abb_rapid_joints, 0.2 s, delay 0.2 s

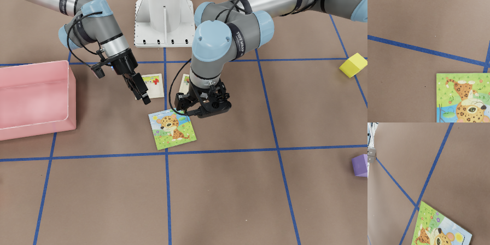R joints 18 -67 97 -46 70 133, 442 -78 99, 59 37 -71, -61 -38 -70, 88. L joints -38 -137 -89 -84 -115 -75, 498 97 139, 0 0 -100, 23 -97 0, 87. Camera 849 2 815, -41 6 -91, 6 100 4
T_ROB_R: MoveAbsJ [17.9,-67.0,97.0,-45.6,70.3,133.0], vmax, fine, tool0;
T_ROB_R: g_MoveTo 87.6;
T_ROB_L: MoveAbsJ [-37.9,-136.6,-89.1,-84.1,-115.2,-75.5], vmax, fine, tool0;
T_ROB_L: g_MoveTo 87.2;

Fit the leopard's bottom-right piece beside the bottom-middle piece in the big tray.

T_ROB_R: MoveAbsJ [18.1,-67.3,98.0,-46.1,70.3,132.8], vmax, fine, tool0;
T_ROB_R: g_MoveTo 87.3;
T_ROB_L: MoveAbsJ [-38.0,-136.0,-90.4,-83.4,-115.3,-75.4], vmax, fine, tool0;
T_ROB_L: g_MoveTo 87.6;
